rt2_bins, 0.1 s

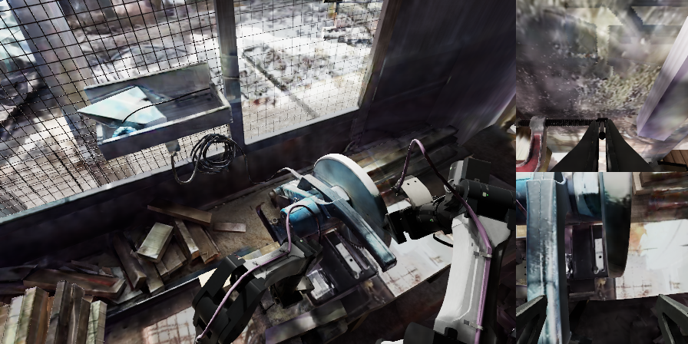R 260 -309 341, 50 13 -86, 27 -96 1, 90. L 205 -2 54, -9 24 -97, -94 -34 0, 5. Camera -90 59 908, 70 -4 -71, -9 -100 -3

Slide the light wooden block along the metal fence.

0 126 135 128 128 128 133 0 127 128 129 127 128 128 249
